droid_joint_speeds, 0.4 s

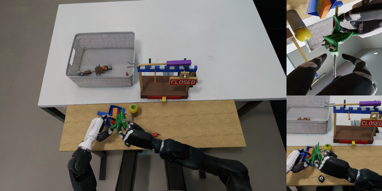R joints -35 -20 59 -16 -117 4 -3, 384 80 155, 83 48 -26, -32 82 48, 29, tips 2 89 167, 2 137 186, -10 96 122, -27 101 119, -48 106 117. L joints -7 0 16 -24 38 8 -44, 412 134 94, 32 -81 -49, 93 17 33, 15, tips -4 107 162, -3 144 171, 7 109 114, 24 112 115, 42 111 114. Camera 146 -12 862, 45 2 -89, -4 -100 -4

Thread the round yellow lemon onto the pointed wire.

[0.07, -0.30, -0.11, -0.69, 0.28, -0.19, 0.45, 0.60, 0.000, -0.002, 0.001, 0.000, 0.003, 0.001, 0.000, 0.000, 0.000, 0.000, 0.000, 0.000, 0.000, 0.000, 0.000, 0.00, 0.00, 0.00, 0.00, 0.00, 0.00, 0.00, 1.00, 0.000, 0.000, 0.000, 0.000, 0.000, 0.000, 0.000, 0.000, 0.000, 0.000, 0.000, 0.000, 0.000, 0.000, 0.000]
